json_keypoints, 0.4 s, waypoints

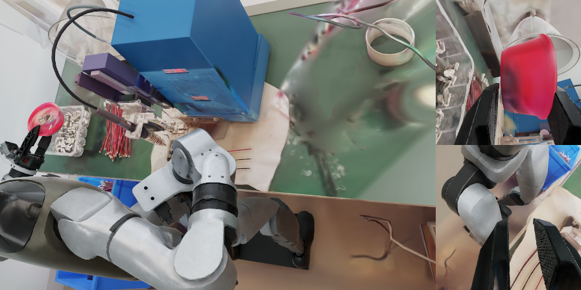R 60 -148 127, -28 62 -73, 75 62 23, 19. L 200 301 111, 93 -38 -3, -5 -19 98, 35. Camera -3 -550 722, 23 47 -85, 11 -88 -46
{"right": {"points": [94.0, -222.3, 215.2, 45.7, -159.9, 122.7, 74.7, -136.1, 131.7]}, "left": {"points": [89.1, 345.8, 114.3, 198.9, 295.4, 137.8, 201.6, 305.9, 84.2]}}

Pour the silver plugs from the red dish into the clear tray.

{"right": {"points": [93.7, -222.4, 215.0, 45.0, -160.3, 122.5, 74.9, -135.7, 131.8]}, "left": {"points": [89.6, 361.9, 114.6, 201.0, 313.3, 129.2, 203.5, 329.1, 84.2]}}
